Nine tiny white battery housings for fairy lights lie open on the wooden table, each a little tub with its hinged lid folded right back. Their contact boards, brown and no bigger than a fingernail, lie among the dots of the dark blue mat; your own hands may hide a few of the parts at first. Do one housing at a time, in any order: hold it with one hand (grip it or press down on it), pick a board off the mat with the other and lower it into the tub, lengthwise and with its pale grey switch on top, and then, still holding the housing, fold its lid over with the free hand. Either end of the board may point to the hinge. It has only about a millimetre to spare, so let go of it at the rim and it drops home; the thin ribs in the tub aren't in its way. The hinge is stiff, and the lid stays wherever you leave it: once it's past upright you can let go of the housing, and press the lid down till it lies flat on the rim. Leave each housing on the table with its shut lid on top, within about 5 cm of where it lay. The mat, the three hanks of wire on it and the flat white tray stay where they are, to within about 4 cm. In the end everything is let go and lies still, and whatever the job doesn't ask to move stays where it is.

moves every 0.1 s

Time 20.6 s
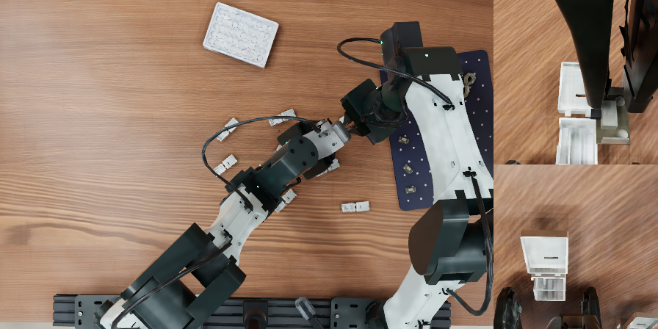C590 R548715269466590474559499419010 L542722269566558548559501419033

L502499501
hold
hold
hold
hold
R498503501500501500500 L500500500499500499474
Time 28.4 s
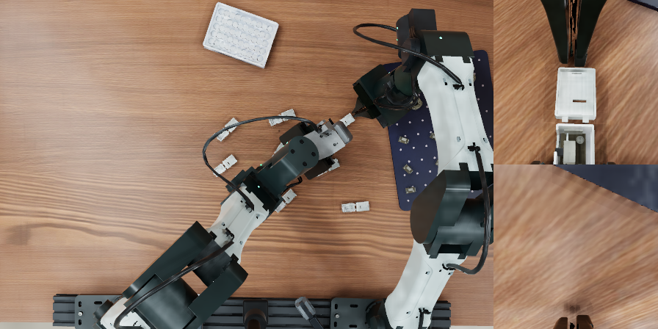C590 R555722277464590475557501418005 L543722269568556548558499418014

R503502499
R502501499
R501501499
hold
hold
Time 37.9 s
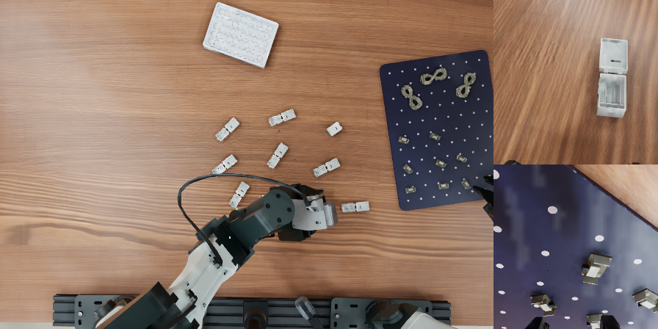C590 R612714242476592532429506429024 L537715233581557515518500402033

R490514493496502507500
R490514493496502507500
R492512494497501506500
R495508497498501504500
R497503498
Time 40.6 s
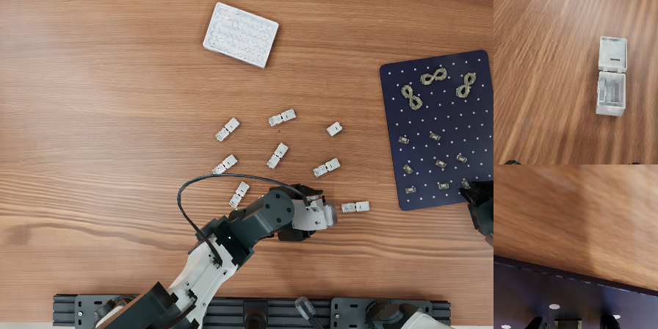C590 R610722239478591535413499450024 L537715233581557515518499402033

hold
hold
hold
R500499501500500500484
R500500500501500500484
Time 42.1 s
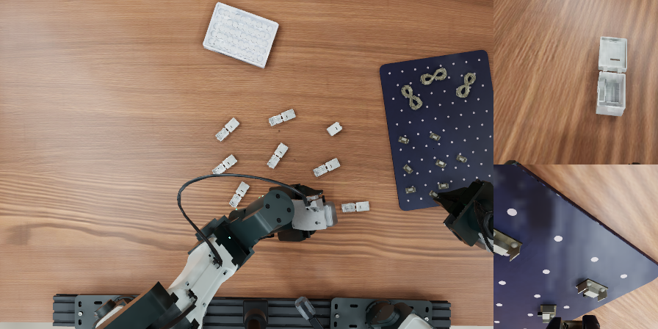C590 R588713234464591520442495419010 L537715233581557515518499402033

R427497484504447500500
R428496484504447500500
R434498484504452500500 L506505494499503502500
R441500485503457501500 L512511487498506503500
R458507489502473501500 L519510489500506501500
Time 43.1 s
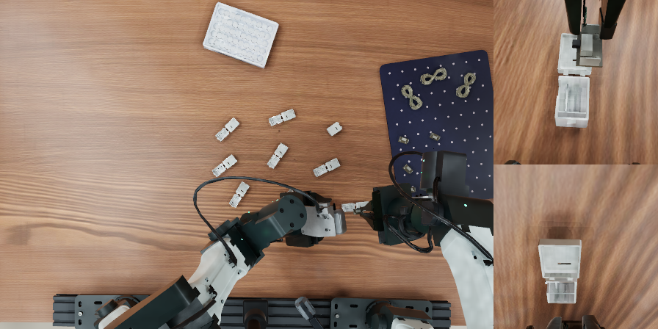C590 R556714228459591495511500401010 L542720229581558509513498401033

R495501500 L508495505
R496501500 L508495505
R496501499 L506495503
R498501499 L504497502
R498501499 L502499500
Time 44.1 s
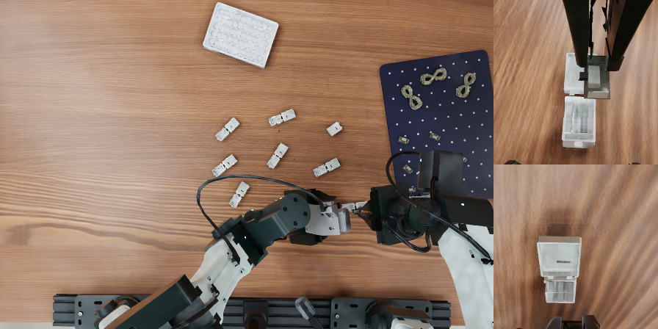C590 R555715228459591495512499401010 L544718230582557510512500401033

hold
L506504500
L512508501500502500500
L514511501
L513510502
L508506501
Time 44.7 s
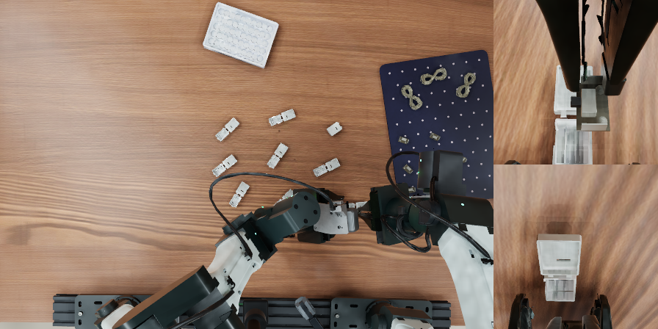C590 R555715228458591495511499401010 L549722230582557508509500400033

L503502501
hold
hold
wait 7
R498503501 L500500501500499501474
R496506502500501500500 L500500501500499500474
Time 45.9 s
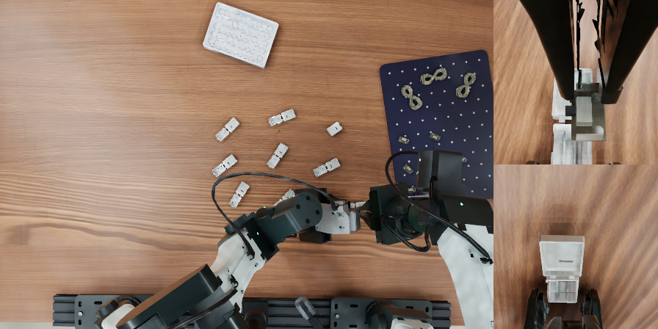C590 R555715228458591495512500401010 L549722230582557508510500400017

R495508501499502500500 L500501501500499500489
R494508501499503500500 L500503500499500500493
R496505500 L500503500499500500493
R498501499 L500503499499500500493
L500503499
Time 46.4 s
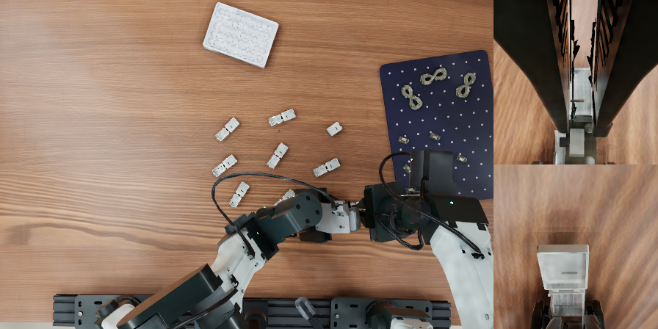C590 R553718229458591495510499400010 L549722230582556509510500401015

L500503499
L500503499
L500503499
L499503499
L499503499
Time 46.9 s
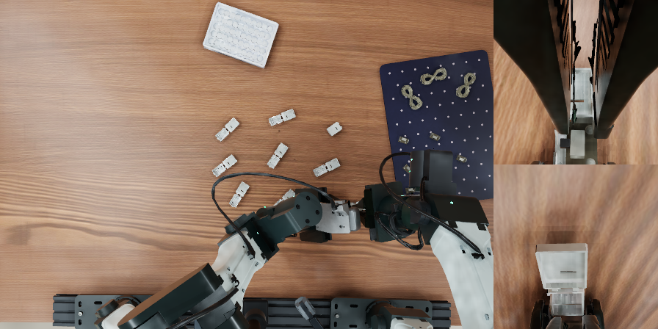C590 R553718229458591495509499400010 L550722230582556509510500401015

L499502499
L499502499
L500502499
L500502499
L500502499
L499502499
R500503501 L499502499
R500506502 L499502499
R500507502 L499502499
R501508501 L499502499
R502506501 L498502499
R502505501 L498502499
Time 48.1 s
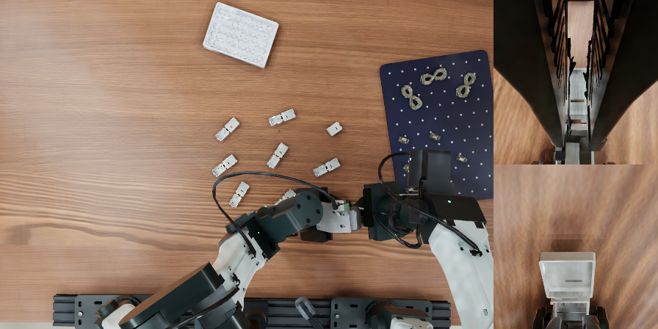C590 R553719229458591496509500400010 L550722230583556508510500400015

R502504501 L498502499
R502504501 L498502499
R502504501 L498502499
R502503500 L498502499
R502502500 L498502498
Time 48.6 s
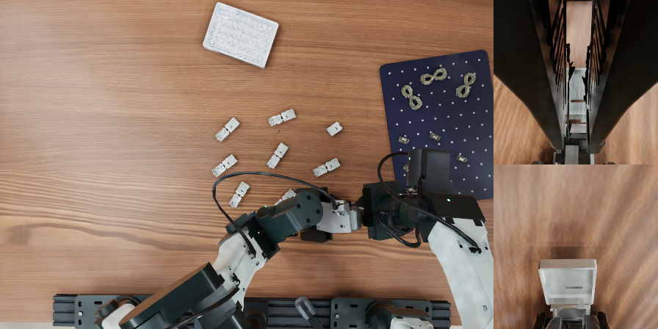C590 R553720229458591495509499400010 L550722230583556508510500400015

R502501501 L498502498
R502501501 L498502499
L498502499
L498501499
L498502499
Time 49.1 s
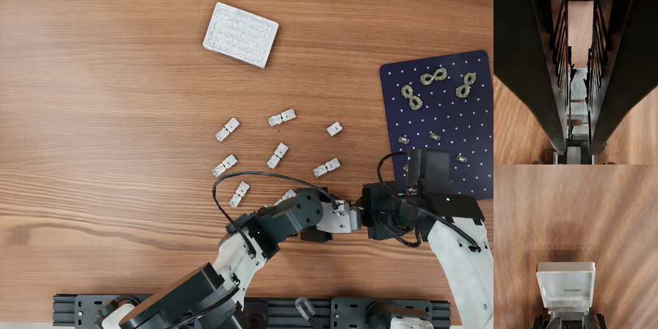C590 R553720229458590495509499400010 L550722230583556508510500400014

L498502499
L498502499
L498501499
R503501502 L499501499
R505502503 L499501499
R504502502 L499501499
R503501502
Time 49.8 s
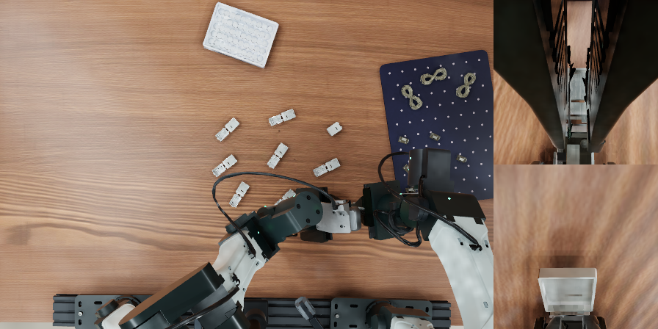C590 R553720229457590495510499400010 L550722230583556508510500400014

R503501502
R503501502
R503501502
R503501502
R503500502
R503500502
R503500502
R503500502
R503500502
R503500502
R502500502
R502500502
R502500502
R502500502
R502500502
hold
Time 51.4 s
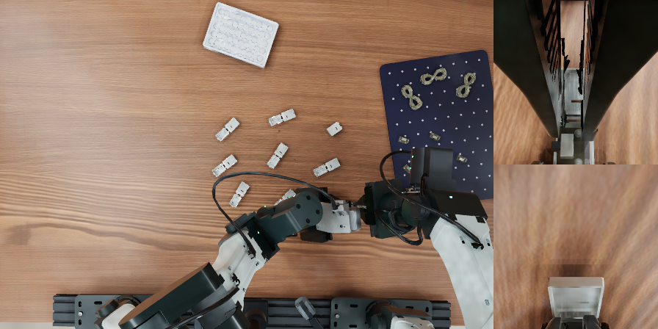C590 R554721230458591495510499400010 L550722230583556508510500400014

hold
hold
R499500499500500500508
R499500499500500500508
R499500499500500500505
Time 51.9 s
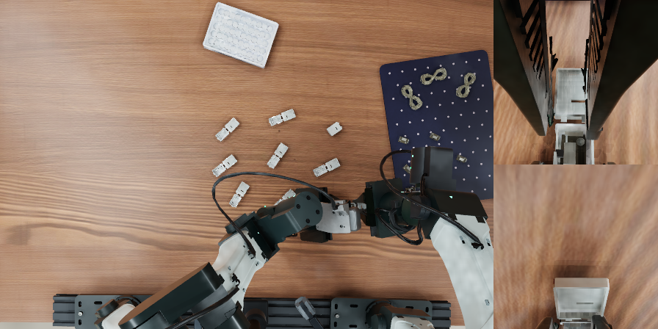C590 R554721230458591496510500400017 L550722230583556508510500400014

R499500498
R499500498
R499500498
R504497499
R509494499499500498500
R517493502500498498493
R521492504501496500493
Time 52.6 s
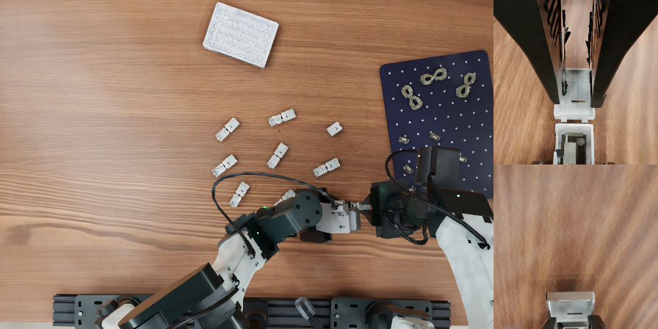C590 R558720230462592494509497400012 L550722230583556508510500400014

R524493504502496503494
R526494504502496504500
R516500503503496505500
R506506504504496505500
R495507504503496506500
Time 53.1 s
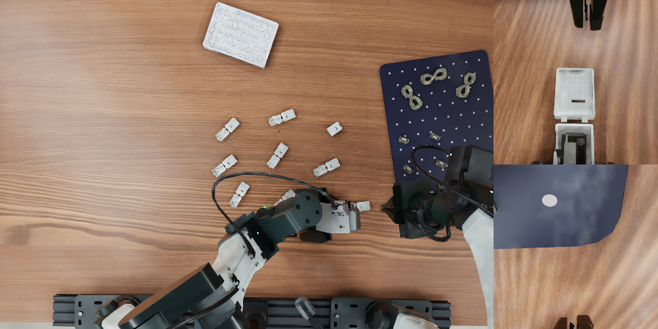C590 R568720230463593493511497401005 L550722230583556508510500400014

R489507501502497506500
R484506501501499506500
R480505500500500506500
R480504496498501507500
R483503493497502507500
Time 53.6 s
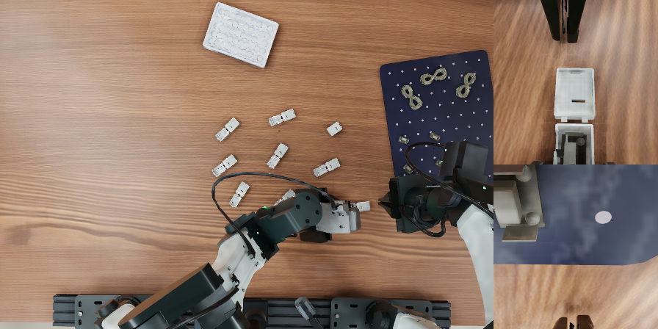C590 R567722232464593496513500401005 L550722230583556508510500400014

R486502493497502507500
R486502493497501507500
R486501493498501507500
R487501494498501507500
R488500496499501506500
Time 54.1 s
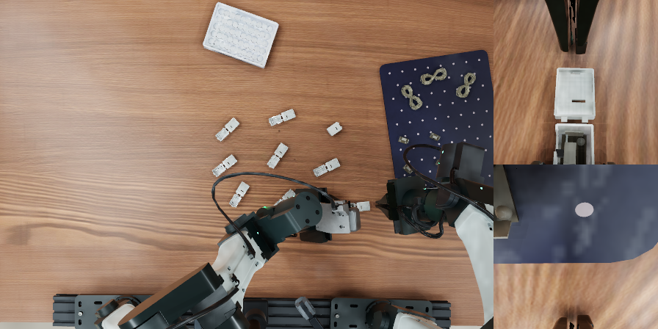C590 R566723231462592494513499401005 L550722230583556508510500400014

R491499498500501505500
R494499499500501504500
R497499500
hold
hold
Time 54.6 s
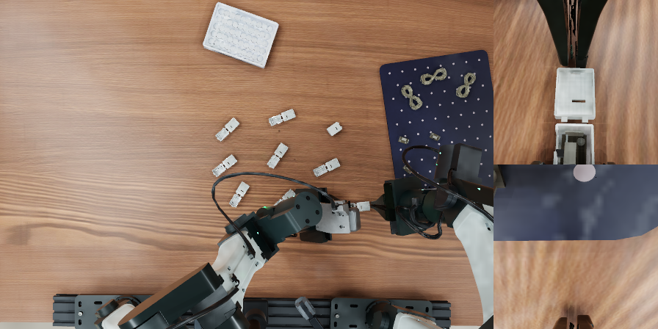C590 R564723231458590495512499401005 L550722230583556508510500400014

hold
hold
R496499501501500500500
R492498502503500500500
R488497501
R488496500
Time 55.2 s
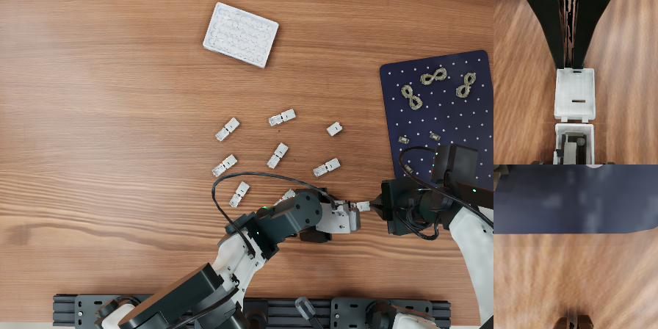C590 R563723231459591496511501401005 L550722230583556508510500400014

R488490500
R488485500501499503500
R487481501502499505500
R486477501502499505500
R485476502502499506500
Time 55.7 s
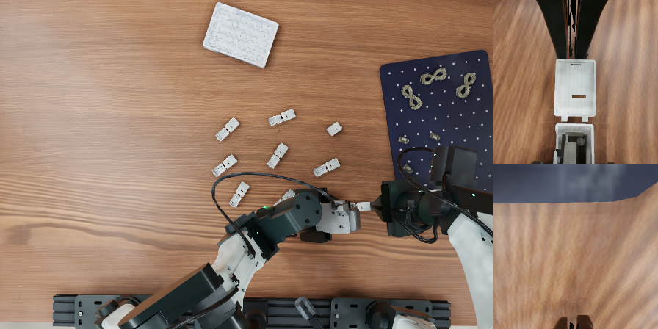C590 R562720230462592496511500401005 L550722230583556508510500400014

R484477502502499506500
R486480504502499505500
R492481509504500502500
R492485510505500500500
R490487511506500499500
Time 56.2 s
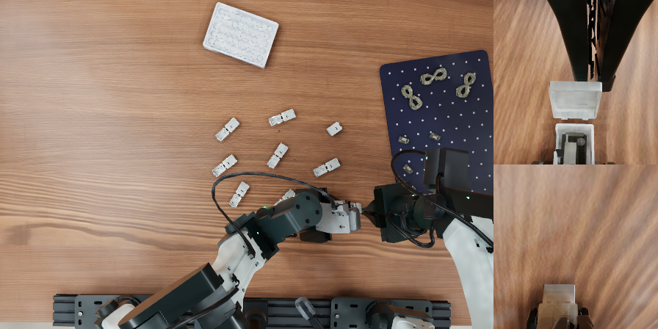C590 R557717228458590493512498401005 L550722230583556508510500400015

R488490509505500499500
R487493506503501499500
R486496503
R485497500501501499500
R490497499
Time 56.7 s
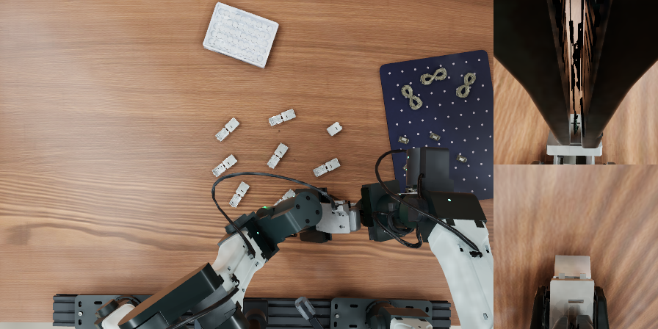C590 R551716229459591493513498401005 L550722230583556508510500400015

R495496500
R498496501
R499496501
R499496502
R499496502
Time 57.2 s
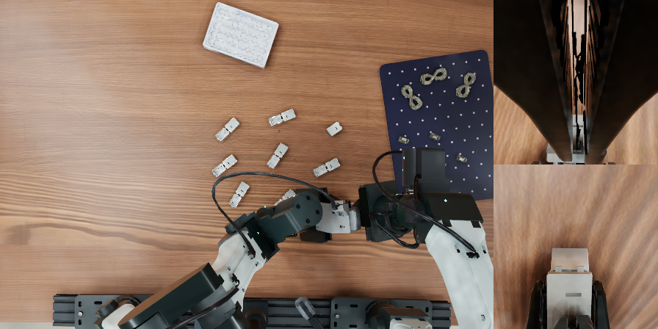C590 R551716229459591493512498401005 L550722230583556508510500400015

R499497502
R500498501
hold
hold
hold
hold
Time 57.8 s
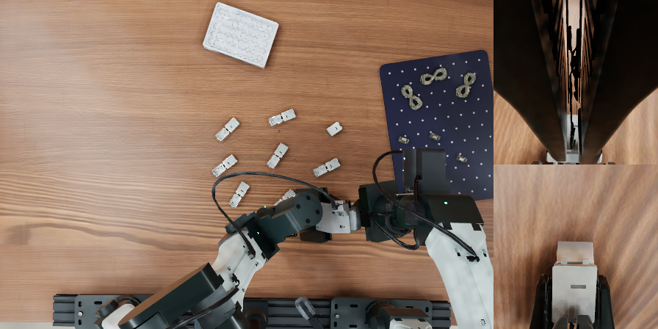C590 R551715229459591494512499401005 L550722230582556508510500400015

R499505498498500500500 L499495501500500500524
R497511497497500500500 L499489503500500499524
R496516496497500500500 L500486503501500498515
R496520495496500500500 L500483504
R497521494495500500500 L498479504502499497500
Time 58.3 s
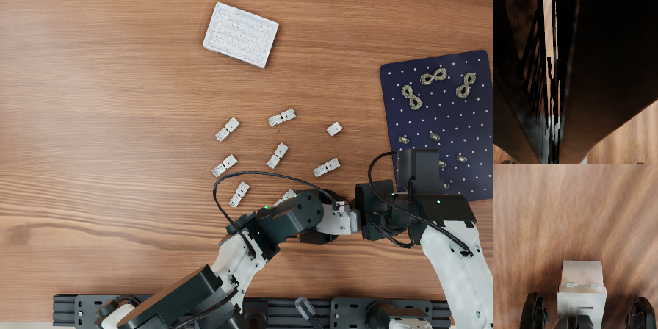C590 R550719230459591495512500401005 L549722229582557505508498400037

R498521494496500500500 L496476504502499497500
R499517494496500500500 L492473504503499497500
R501516491495500498500 L490469505504499496500
R503516490494500497500 L492473503505500495500
R504516490494499496500 L495478502505500495500
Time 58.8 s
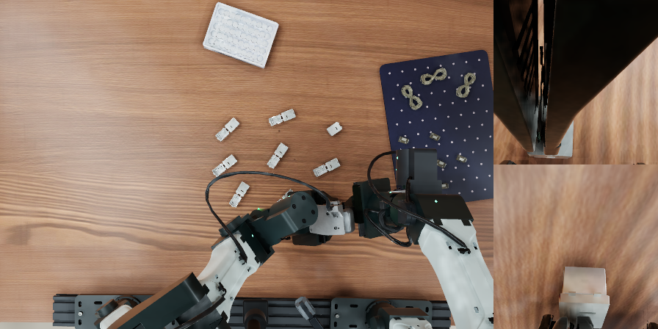C590 R548720231455589497511503401005 L545722228579561506510496401037

R507505494495500496500 L498481502505501495500
R509494500496500496500 L501478504505501494500
R511490500497500496500 L502476506506501494500
R512487503501499496500 L502477505505501494500
R510488509504499497500 L503476505505501494500
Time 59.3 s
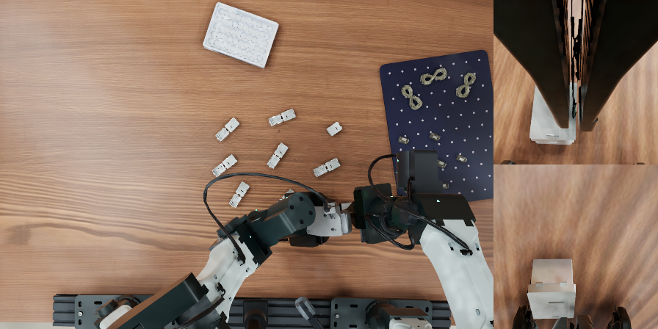C590 R549718227456590492511496401005 L544722228579561506510496401037

R509491512505499498500 L503476505505501494500
R507494512504499498500 L504479505505501494500
R507495511504499498500 L503486503504501496500
R506495511503499498500 L501495500
R506495511503499498500
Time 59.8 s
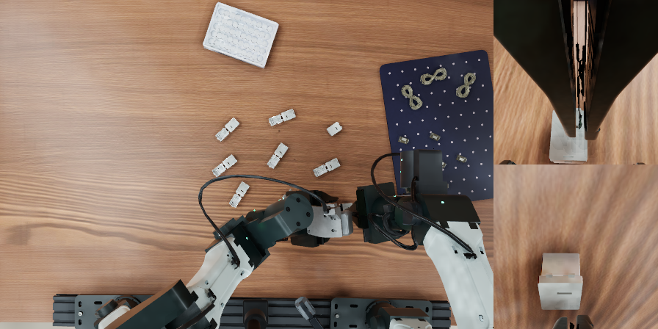C590 R550716228457590493512498401005 L545717229582557508510500401037

R505497508503499498500
R504499503
R502500501
hold
hold
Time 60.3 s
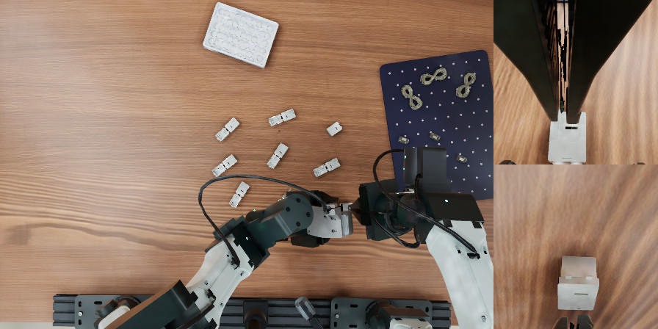C590 R551716230458591495513500401005 L545717229582557508510500400037

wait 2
R502493500499501499500 L498494502500498500495
R504486501 L496488504500497501495
R524490511499504499520 L480490516501486500500
R542496521500508499520 L466495527501476499500
R557503527499510500510 L453506534499468500500
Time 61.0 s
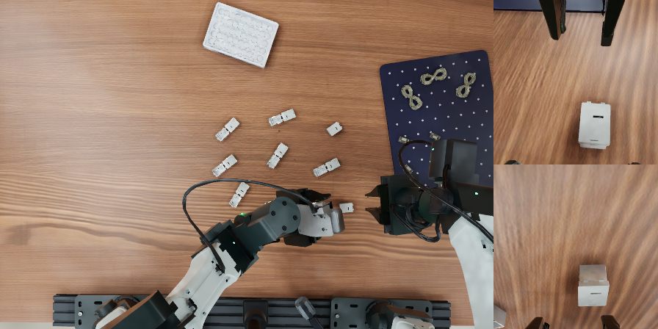C590 R561712234459591497503498400024 L539712233582554518520502402033

R560507526499509500500 L448510537498465502500
R562507528500508501500 L458510529497471502500
R561506529501508501500 L469508521497477501500
R561507530501508501500 L483505513497485500500
R561507529500509501500 L491504509498490501500
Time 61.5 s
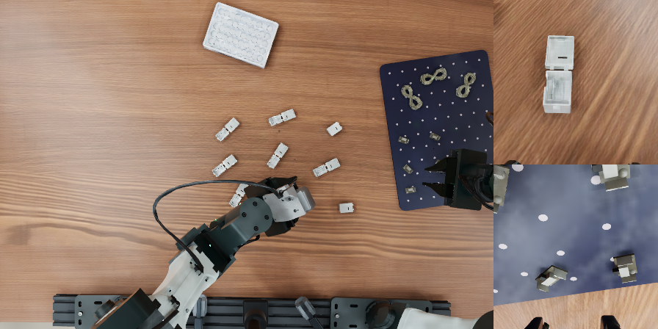C590 R589713246458591504486498401024 L526715241573556538545500411033

R559509528500509501500 L495502507499493500500
R557510526500509501500 L496501506499495500500
R538512516500506500500 L497501505499495500500
R521514507501502500500 L497502505499496500500
R506511501 L498501504499496500500
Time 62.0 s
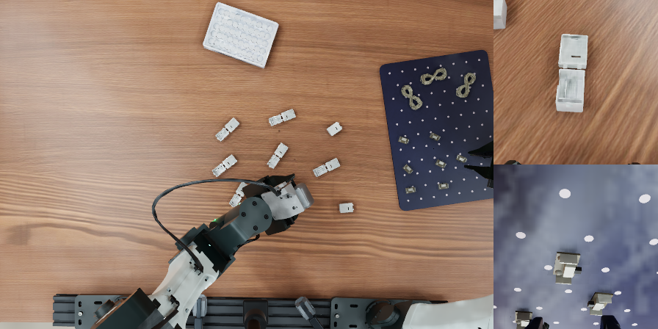C590 R607715253459591509475499403024 L525715242572557540549500413033

R501509501 L499501503
R501508501 L499501502
R500508502
R500507501
R500507501
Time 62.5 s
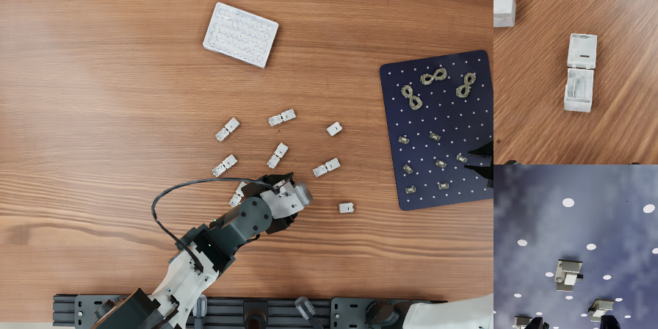C590 R608716253459591509476499403024 L525715243571557541551499414033

R500506501
R500504501
hold
hold
hold
R502501500501507500500
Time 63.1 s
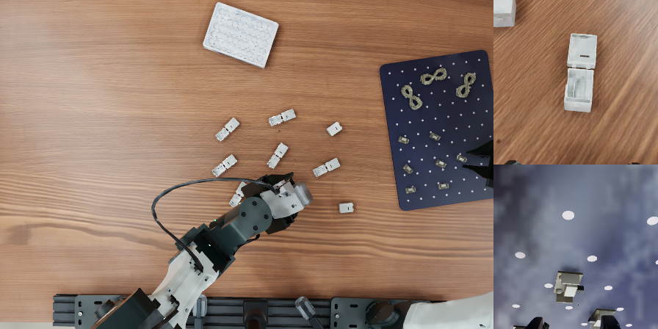C590 R608718253459591510476499403024 L525715243571557541551499414033

R503503500501513500500
R501507496499517501500
R495509492497519503500
R493505493498515503500
R492501494498510503500
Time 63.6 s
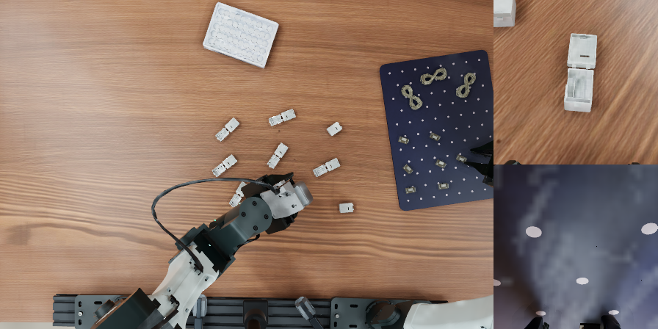C590 R611722254463591517461501408025 L525715243571557541551499414033

R492500494498506503500
R491500493498504503500
R491500493498503503500
R491500493499502503500
R491500493499502503500
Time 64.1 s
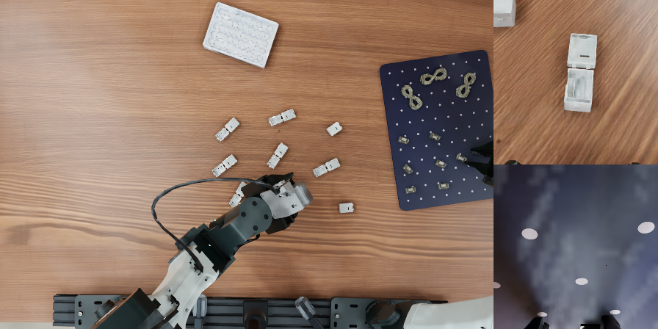C590 R611722254463591518458501409025 L525715243571557541551499414033

R491500493499502502500
R493500494
R496500496
R498499498
R498499498
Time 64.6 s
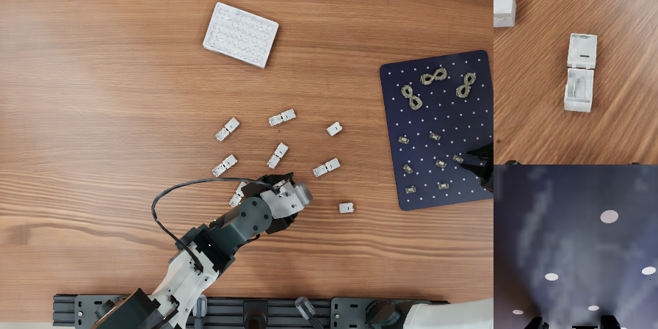C590 R609722253462591518457499410025 L525715243571557541551499414033

hold
hold
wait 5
R502499501
hold
R501500501500500500483
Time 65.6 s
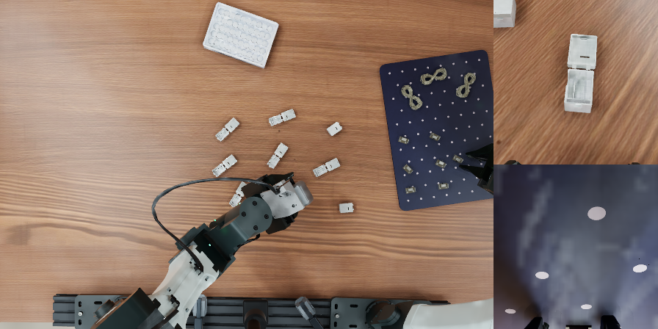C590 R609722252461591518457499410020 L525715243571557541551499414033

R500500500500500500483
R500500500500500500493
hold
R498489501
R496477502500498500500
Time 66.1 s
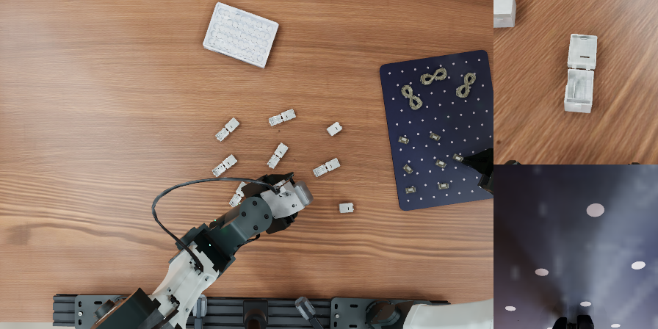C590 R608721252461590517457498410005 L525715243571557541551499414033

R481473499500491499500
R467472500501484497500
R444480499502473498500
R426489493501467500500
R417497488500463501500
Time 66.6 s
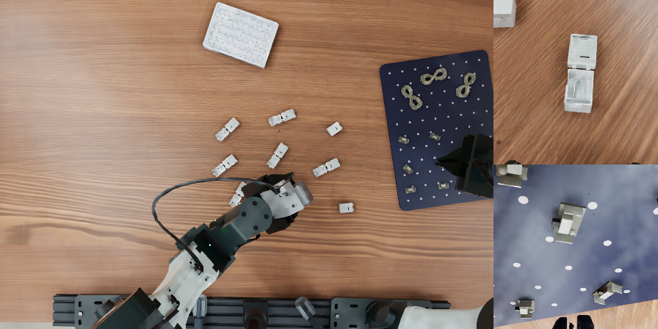C590 R588713251459591506483498401005 L525715243571557541551499414033

R416498487500463502500
R418497487500463501500
R419497486500463501500
R422500487499465501500 L507506502499503501500
R426503488499467501500 L514512504498506502500
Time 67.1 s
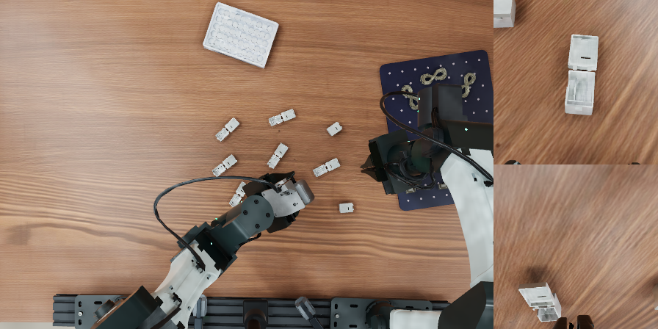C590 R553711248461591485534499406005 L526716244571558541550499414033

R447508493500479501500 L518510507499505501500
R466514500501489501500 L518505507502505499500
R485512504500497501500 L513500503502504499500
R494510500 L508499499502503499500
R496509497496500500500 L505497496502503499500
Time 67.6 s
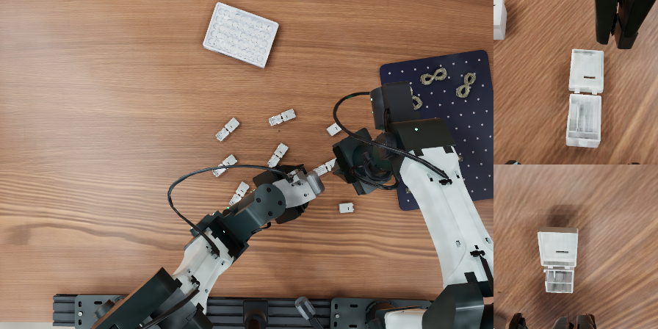C590 R543712248463591483546502411005 L530719247571558540549499413033

R496509497496499500500 L504498496501503499500
R496509497496499500500 L504498496501503499500
R497507498 L504498496501503499500
R498503500 L503499496
L502500497
